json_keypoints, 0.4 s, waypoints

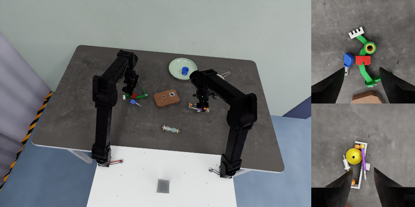R 340 -189 74, -1 -21 -98, -100 2 1, 38. L 405 219 72, -13 -6 -99, 98 -13 -12, 61. Camera -181 40 911, 52 3 -86, 9 -100 1
{"right": {"points": [341.3, -164.5, 191.7, 369.1, -190.0, 74.1, 310.8, -188.9, 74.6]}, "left": {"points": [419.8, 226.5, 191.1, 444.8, 214.0, 67.5, 364.5, 224.5, 77.0]}}

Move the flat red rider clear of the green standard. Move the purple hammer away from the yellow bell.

{"right": {"points": [340.1, -168.9, 186.3, 361.3, -191.0, 68.2, 317.7, -191.3, 68.5]}, "left": {"points": [418.7, 224.1, 185.0, 434.1, 215.0, 62.5, 374.4, 222.7, 69.5]}}
